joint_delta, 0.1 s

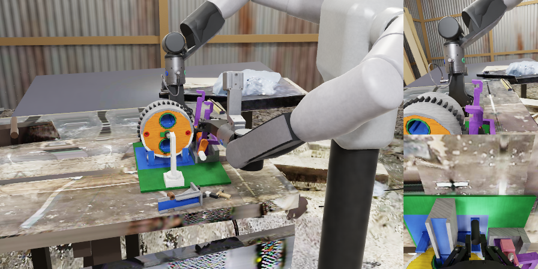R joints 106 29 -132 -76 -130 -18 -56, 479 -126 57, -3 24 -97, -99 -13 0, 14. L joints -77 53 120 -100 -65 -34 -16, 402 1 133, 27 -96 -9, -96 -26 -8, 17. Camera 489 1137 531, -6 -93 -36, -100 6 0

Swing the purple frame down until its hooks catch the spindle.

R500500500500500500500486 L503494487518381538429499
